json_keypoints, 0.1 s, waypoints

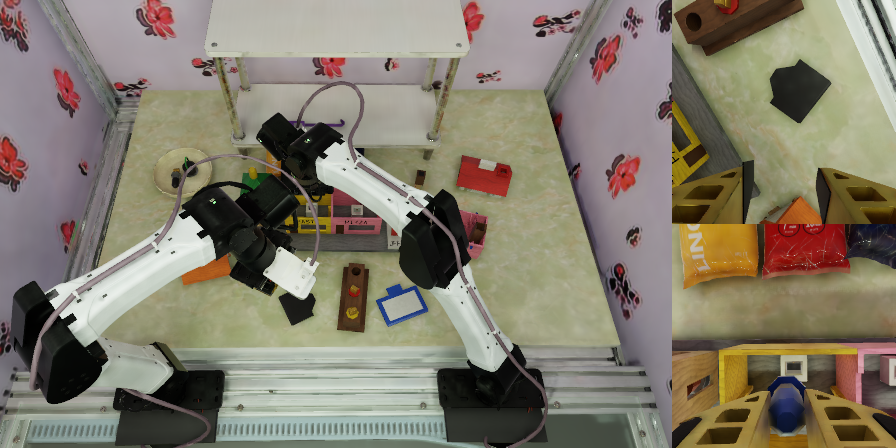R 393 47 129, 40 3 -92, 0 -100 -4, 16. L 170 93 177, 6 -23 -97, -86 48 -17, 34. Camera -166 -4 952, 49 -1 -87, -1 -100 0
{"right": {"points": [345.1, 42.9, 238.8, 393.3, 64.5, 129.6, 393.2, 29.0, 128.3]}, "left": {"points": [162.7, 120.9, 293.2, 147.1, 105.9, 172.1, 193.6, 80.0, 181.4]}}

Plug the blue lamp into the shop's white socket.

{"right": {"points": [346.6, 45.3, 208.4, 397.6, 53.9, 99.6, 397.2, 33.9, 99.7]}, "left": {"points": [165.5, 111.7, 292.2, 144.7, 116.0, 171.0, 190.6, 87.0, 174.3]}}
